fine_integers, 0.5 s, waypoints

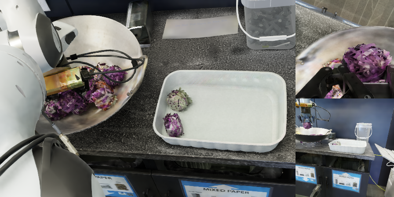R 619 246 213, 1 2 -100, -38 93 2, 50. Camera 158 -196 873, 56 29 -78, 20 -96 -21
61912,24585,21296,-6044,30672,302,5009

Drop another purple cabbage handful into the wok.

65743,34451,15167,-5977,30444,309,995
